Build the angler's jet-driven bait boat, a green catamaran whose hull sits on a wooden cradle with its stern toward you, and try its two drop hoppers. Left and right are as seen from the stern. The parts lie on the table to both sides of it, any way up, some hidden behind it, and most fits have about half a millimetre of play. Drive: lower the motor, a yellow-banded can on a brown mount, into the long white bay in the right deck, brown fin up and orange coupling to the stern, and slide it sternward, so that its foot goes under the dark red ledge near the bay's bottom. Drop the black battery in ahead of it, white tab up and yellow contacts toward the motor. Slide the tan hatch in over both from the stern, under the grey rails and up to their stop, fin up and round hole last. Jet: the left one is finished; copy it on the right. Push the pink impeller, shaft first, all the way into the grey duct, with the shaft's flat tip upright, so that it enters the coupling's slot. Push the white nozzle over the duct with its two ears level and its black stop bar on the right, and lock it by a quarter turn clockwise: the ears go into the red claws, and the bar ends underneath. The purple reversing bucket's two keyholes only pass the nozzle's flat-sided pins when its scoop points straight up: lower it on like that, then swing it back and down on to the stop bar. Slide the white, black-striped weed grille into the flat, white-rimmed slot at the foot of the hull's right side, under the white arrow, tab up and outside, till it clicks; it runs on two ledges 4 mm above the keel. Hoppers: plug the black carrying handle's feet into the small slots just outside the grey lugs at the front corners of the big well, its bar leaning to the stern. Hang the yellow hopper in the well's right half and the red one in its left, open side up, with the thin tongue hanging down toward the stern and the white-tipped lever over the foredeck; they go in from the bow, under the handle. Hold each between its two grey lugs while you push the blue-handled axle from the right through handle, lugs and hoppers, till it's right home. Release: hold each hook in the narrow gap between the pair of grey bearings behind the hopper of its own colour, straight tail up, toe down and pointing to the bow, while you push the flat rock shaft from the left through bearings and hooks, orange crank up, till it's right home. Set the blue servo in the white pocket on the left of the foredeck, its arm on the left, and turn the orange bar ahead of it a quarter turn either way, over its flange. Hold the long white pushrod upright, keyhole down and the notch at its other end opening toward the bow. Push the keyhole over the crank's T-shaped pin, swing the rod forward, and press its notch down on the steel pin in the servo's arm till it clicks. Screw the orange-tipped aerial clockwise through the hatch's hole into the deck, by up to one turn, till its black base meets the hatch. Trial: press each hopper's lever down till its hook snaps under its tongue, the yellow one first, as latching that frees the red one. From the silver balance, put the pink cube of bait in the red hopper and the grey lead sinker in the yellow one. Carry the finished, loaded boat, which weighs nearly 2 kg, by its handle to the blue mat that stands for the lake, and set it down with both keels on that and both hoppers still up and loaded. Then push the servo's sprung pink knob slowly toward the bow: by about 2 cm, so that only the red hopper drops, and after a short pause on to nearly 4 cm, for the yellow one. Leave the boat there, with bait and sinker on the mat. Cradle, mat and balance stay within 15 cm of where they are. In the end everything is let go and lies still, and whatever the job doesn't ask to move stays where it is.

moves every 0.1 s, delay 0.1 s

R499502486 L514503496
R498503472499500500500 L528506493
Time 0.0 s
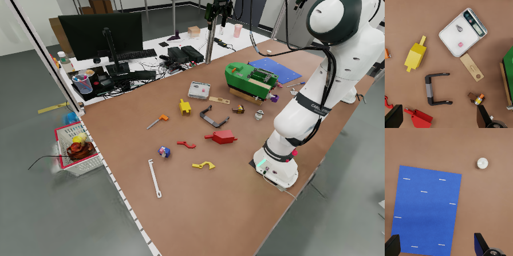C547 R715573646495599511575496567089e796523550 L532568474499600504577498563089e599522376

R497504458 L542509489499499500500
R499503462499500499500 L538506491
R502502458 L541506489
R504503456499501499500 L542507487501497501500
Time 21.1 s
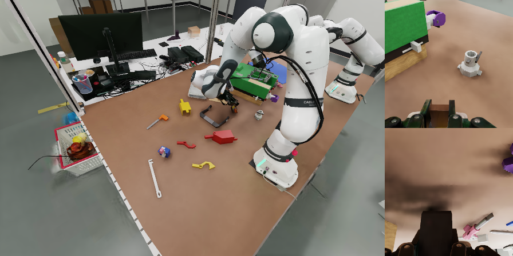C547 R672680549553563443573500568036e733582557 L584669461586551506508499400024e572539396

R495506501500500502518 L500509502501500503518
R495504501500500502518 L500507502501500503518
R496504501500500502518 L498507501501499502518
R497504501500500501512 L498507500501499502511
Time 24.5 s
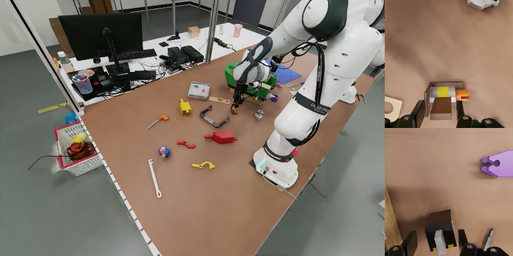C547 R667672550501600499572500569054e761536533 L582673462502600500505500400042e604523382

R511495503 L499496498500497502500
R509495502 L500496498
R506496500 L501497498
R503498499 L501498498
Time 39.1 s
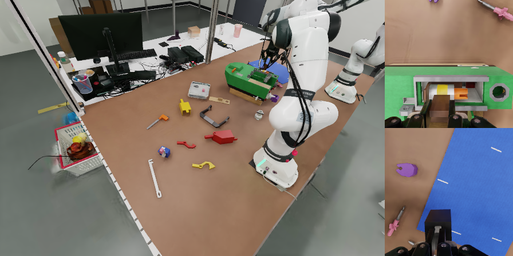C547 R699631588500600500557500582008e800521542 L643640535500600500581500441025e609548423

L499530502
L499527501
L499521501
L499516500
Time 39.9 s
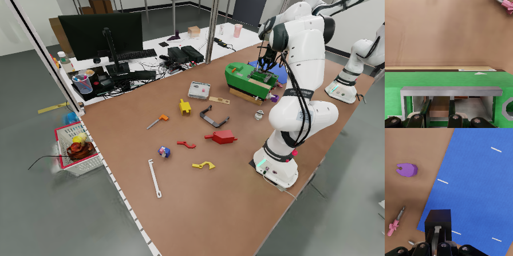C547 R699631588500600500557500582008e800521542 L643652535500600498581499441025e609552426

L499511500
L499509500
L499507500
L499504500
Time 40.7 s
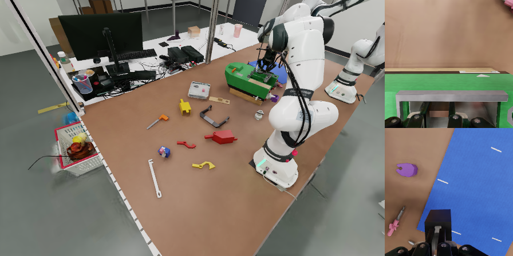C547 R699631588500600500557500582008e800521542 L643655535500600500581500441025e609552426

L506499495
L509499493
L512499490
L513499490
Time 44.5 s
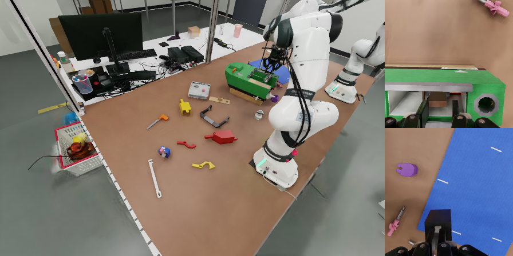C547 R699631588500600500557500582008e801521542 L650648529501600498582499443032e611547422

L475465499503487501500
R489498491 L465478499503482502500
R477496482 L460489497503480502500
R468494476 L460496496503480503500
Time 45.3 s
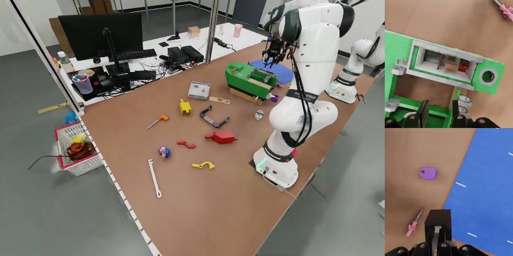C547 R690628578497600500555502583008e798521541 L640635523502600496594497467032e608539413

R458494476500502497492 L457500495505479503500
R459493477500502497492 L458500496505480503500
R458493476500502496492 L457501496506480503500
R457493474500502496492 L457502496506480503500
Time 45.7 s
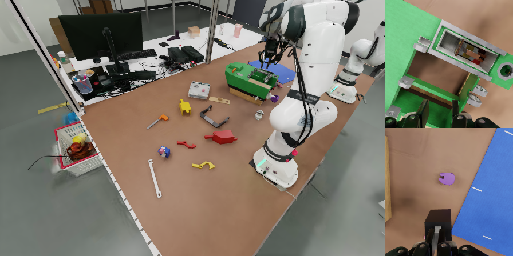C547 R679625569497600500555502583008e791522539 L632634519502600495599497484032e607535409

R458493475500502497492 L458502496506480503500
R457494475501502497492 L457503496506480503500
R457495474501502497492 L456503496506479503500
R458495475501502497492 L457503496506480503500
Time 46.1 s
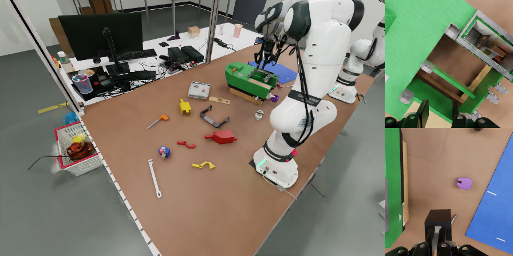C547 R669622561497600500555502583008e784524538 L624635515502600495600498502032e606533404

R457496474500503497492 L456504495506480503500
R456497473500503497492 L455504495506479503500
R457498474500502497492 L456504495505480503500
R456501473501502496492 L456505495505480503500
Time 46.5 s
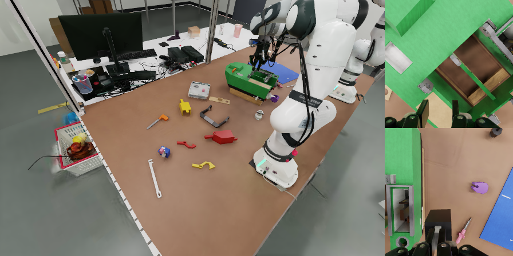C547 R658619552497600500556502583008e776527536 L615636511502600495598499520032e605530400

R455503472501502496492 L456506495506480503500
R456505473501502497492 L457506495506480503500
R457516474501502497492 L453507493506478503500
R459525476501502497492 L450508491505476504500
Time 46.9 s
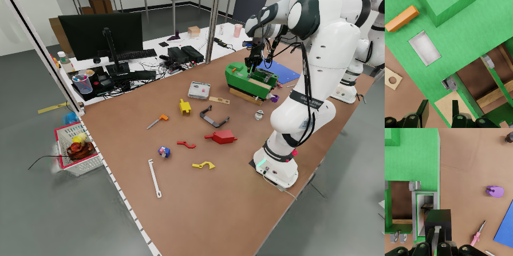C547 R647618543497600501556501583008e767532534 L606637507503600495593499538032e604529397

R469525483500502497492 L457506495505481504500
R478530490500502497492 L455508494505480504500
R486533496500502497492 L453510493506477503500
R491525499501502498492 L460508496506482503500
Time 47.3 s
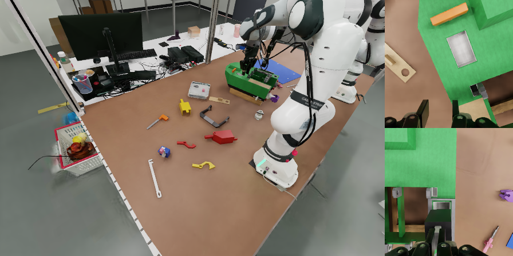C547 R640624538498600501556500583008e759537533 L596640502502600495584501555032e603528395

R492517499 L456510494506480504500
R492510499 L453511492505478504500
R493506499 L462509496505482504500
R493506499 L458512494505480504500
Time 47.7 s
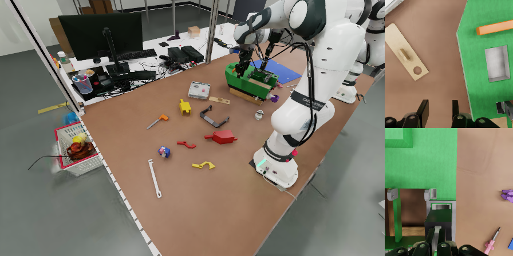C547 R640628538500600501556500583008e757539532 L588643498503600495572501569032e602527393

R494506499 L455514493505478504500
R495506499 L462511496505482504500
R496504500 L459515494505481504500
R498501501 L457518494505478504500
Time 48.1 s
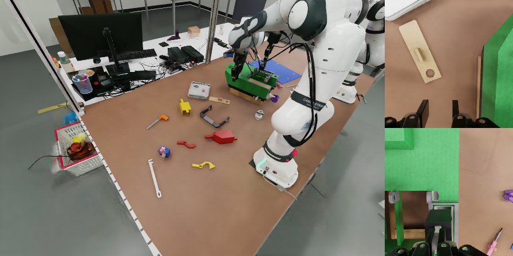C547 R639629537500600501557499582008e756540532 L579647494503600495559502581032e600527393

R500499502 L464515497505482504500
R501498502 L462520497505481504500
R502498502 L463523498505481504500
R502499501 L466524500505483504500
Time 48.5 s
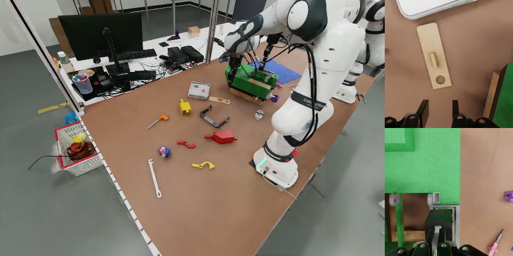C547 R638630538499600501558499582008e755540532 L572652490503600496543503590032e599527393

R502500500 L469526502504486504500
R502500500 L474525504504490504500
R502500500 L477523506504492504500
R502500500 L478520507504494504500
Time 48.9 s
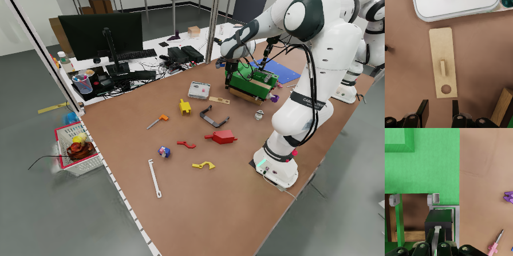C547 R638630538499600502558499582008e755540532 L568658488503600496532503595032e597528394

R503500500 L479517507504494504500
R503500500 L479514508505495504500
R503500500 L479513507505495504500
R503500500 L479513507504496504500
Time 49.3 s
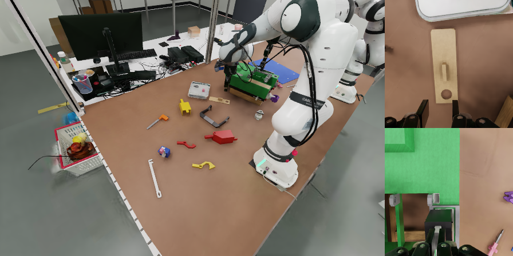C547 R638630538499600502558499582008e755540532 L567662488503600496529503596032e596530396

R503500500 L479513506504496504500
R503500500 L480511507504496504500
R502500500 L481508508504497504500
R502499500 L481506508504497504500
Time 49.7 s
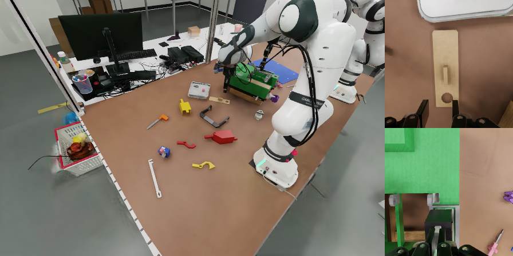C547 R638630538499600502558499582008e755540532 L566665487504600496527503596032e595530397

R502499500 L482504508505498504500
R502499500 L482504509505498504500
R502499500 L482504508505498504500
R502499500 L484504506503498504500
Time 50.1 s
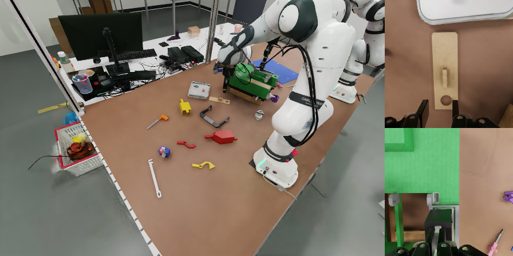C547 R638630538500600502558499582008e756540532 L565665488503600497526502597032e595530398

L489503504502499503500
L495501503
L499500502
hold
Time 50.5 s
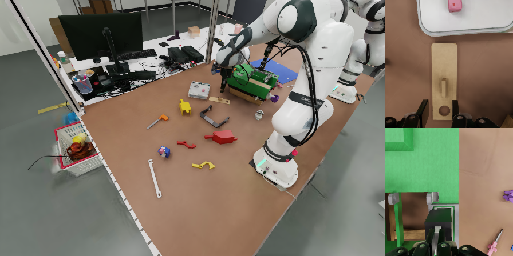C547 R638630538500600501558499582008e756540532 L562666489501600500524500597032e594531398

hold
hold
hold
hold
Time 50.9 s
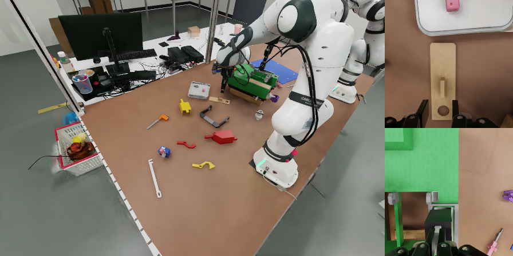C547 R638630538500600501558499582008e756540532 L562666489500600500524500597032e594531399

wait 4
R502502501500501500492 L500511500
R505504502 L500523500
R504506502 L499533500
R503506502 L499537500
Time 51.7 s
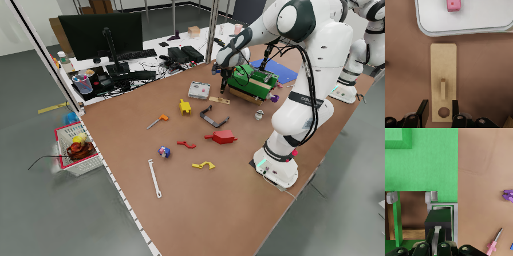C547 R639630538500600501558499582008e756540532 L562668489500600500524500597032e594531399

R500506502 L499534501500501500500
R498504501 L499528502
R497502501 L499522503
R496501501 L499517503
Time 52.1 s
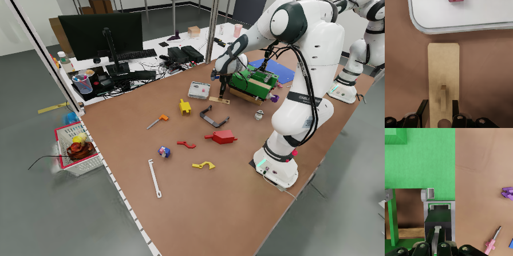C547 R641632538502600501558498582008e756540532 L562678488500600500525500597032e592535404

R496500501 L499513503
R496500501 L499512503
R497500501 L499512503
R498500501 L499512503
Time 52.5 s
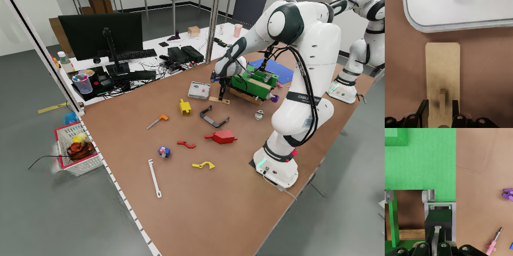C547 R640632538501600501558499582008e756540532 L562682488500600500525500597032e591536406

L499512503
L499509503
L498506503
L498504504
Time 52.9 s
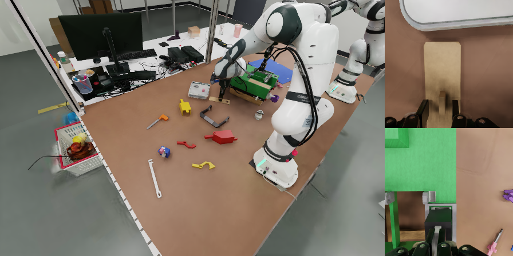C547 R640632538500600501558499582008e757539532 L562684488500600500525500597032e590537407

L498503504
L498502504
L498502504
L499502504
L499502503
L499502502
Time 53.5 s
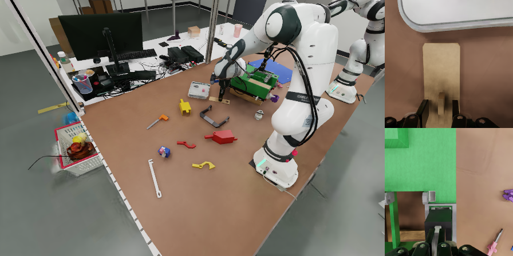C547 R640632538500600501558499581008e757539532 L562684489500600500525500597032e590538408

hold
hold
hold
hold
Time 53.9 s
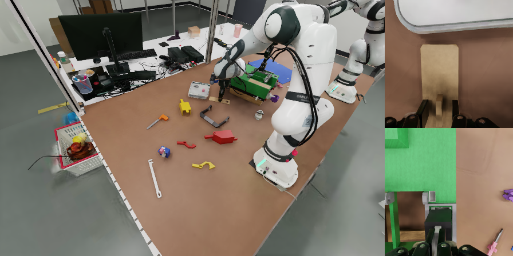C547 R640632538500600501558499581008e757539532 L562685489500600500525500597032e590538409

R498499499
R496497499
R496500499
R497503499
R498506499
R499509500
R498509500
R499511500
R499511500
R498510500
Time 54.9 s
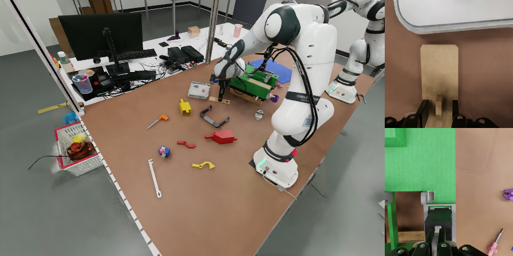C547 R640633538500600501558499581008e757539532 L562685489500600500525500597032e590538409

R498508499
R498506499
R498505499
R498505499
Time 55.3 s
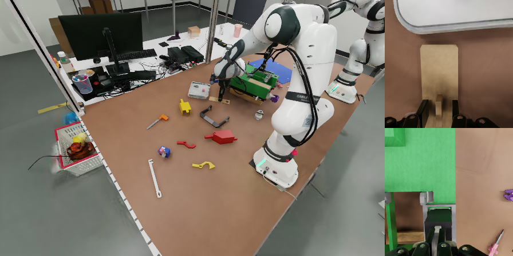C547 R640634538500600501558499581008e757540532 L562685489500600500525500597032e590538409

R498505499
R498505499
R498504500
R498503500
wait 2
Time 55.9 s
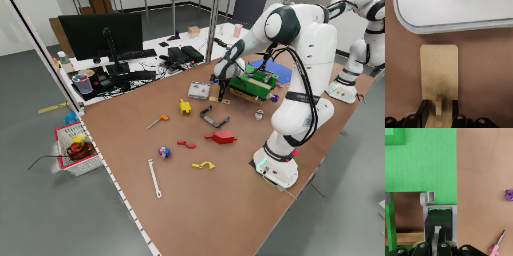C547 R640636538500600501558499581008e756540532 L562685489500600500525500597032e590538409

R499498501
R499498501
R499498501
R499498501
R499498501
R499498500
R499498500
R499498500
R499502500
R499506500
R499515500
R499521500
R499524500
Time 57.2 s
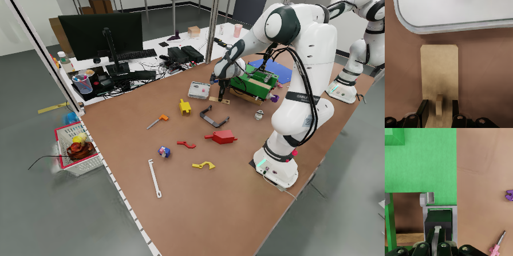C547 R640637538500600501558499581008e756540532 L562685489500600500525500597032e590538408

R499524500
R500521500
R500519499
R501519499
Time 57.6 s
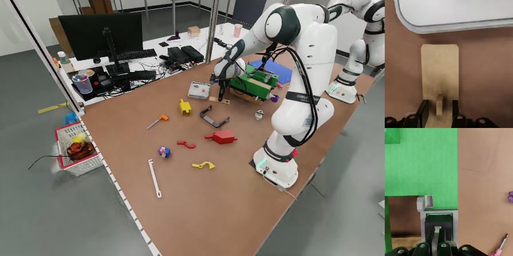C547 R639641538501600502558498581008e754542532 L562685489500600500525500597032e590538408

R501520499
R501522499
R501524499
R501522499
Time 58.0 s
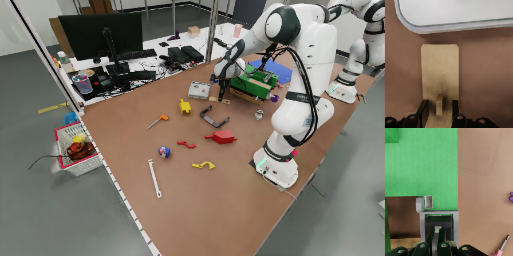C547 R639642538500600502558499581008e754542532 L562685489500600500525500597032e590538408

R500521499
R500520499
R500519499
R500519499
R500519499
R500518499
R500518499
R500518499
R500518499
R500517499
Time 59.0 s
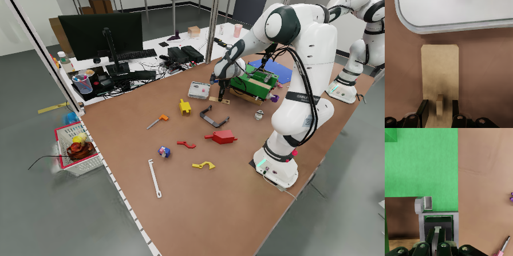C547 R640644538500600502558499581008e754542532 L562685489500600500525500597032e590538408

R500513499
R500505498
R500496498
R501492498
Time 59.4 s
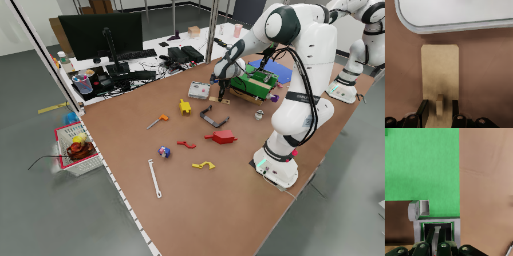C547 R639650539500600502558498581008e752544532 L562685489500600500525500597032e590538408

R501491498
R501491498
R501491498
R501492498
R501494498
R502497498
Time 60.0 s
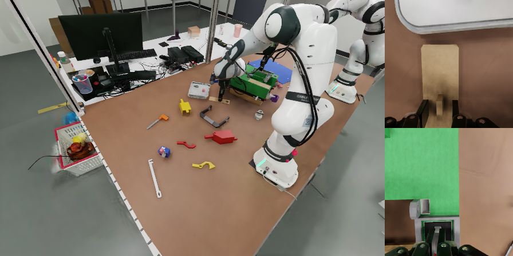C547 R639648539499600502558499581008e753543532 L562685489500600500525500597032e590538408

R502500499
R502502499
R502502499
R502502499
R502502499
R502502499
R502502499
R502502498
R502502499
R501502499
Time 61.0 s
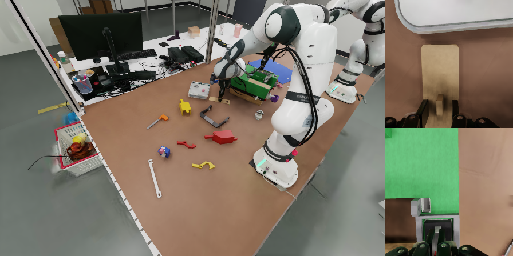C547 R639647538499600501558499581008e753543532 L562685489500600500525500597032e590538408

R501502499
R501502499
R501502499500500499514 L500500500500500500468
R501502499500500499512 L500500500500500500468
R501488500500501499523 L501485501500500500470
R500473502501501500515 L501470501500500500480
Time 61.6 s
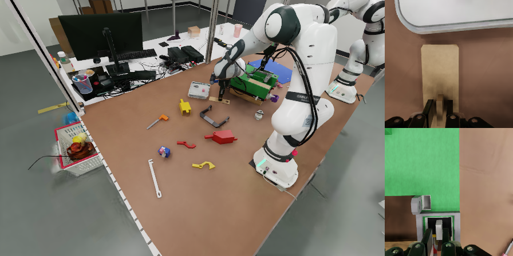C547 R640647538500600501558499581017e753543532 L562685489500600500525500597020e590538408

R510466509503506502511 L503457504500500500490
R520464514505510503505 L505448506499500500493
R531468519506513503500 L507447508499500500493
R542480524507513503500 L512449510499501499493
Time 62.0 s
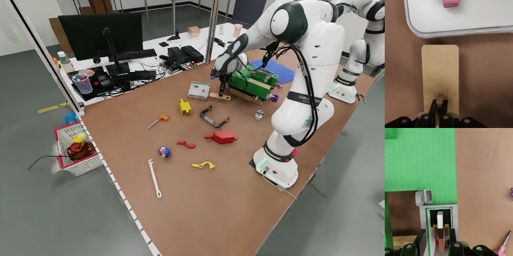C547 R642640538499600501562500579032e757539532 L561674490499600500525500597007e592534403

R549491526508513503500 L515452511
R551499527508513504500 L517454512499502499493
R539501521507510504500 L514467509
R539503520506509505500 L516468509
